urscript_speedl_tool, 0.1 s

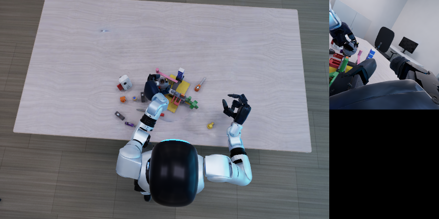R 265 806 241, -75 -13 65, 62 -50 61, 21, tips -17 75 127, -15 104 125, -51 51 53. L -4 886 347, 59 53 61, -73 3 68, 57, tips 7 49 128, 7 116 135, 43 43 56. Camera 996, 0 97 23, 100 0 0

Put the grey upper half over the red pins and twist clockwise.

speedl(in_tool([0.000, 0.000, 0.000, 0.00, 0.00, 0.00]), a=5) # right
rq_move(183) # right
set_thumb([0.000, 0.000, 0.000]) # right
set_index([0.000, 0.000, 0.000]) # right
set_middle([0.000, 0.000, 0.000]) # right
speedl(in_tool([0.009, 0.003, 0.001, 0.00, 0.00, 0.00]), a=5) # left
rq_move(217) # left
set_thumb([0.000, 0.000, 0.000]) # left
set_index([0.000, 0.000, 0.000]) # left
set_middle([0.000, 0.000, 0.000]) # left
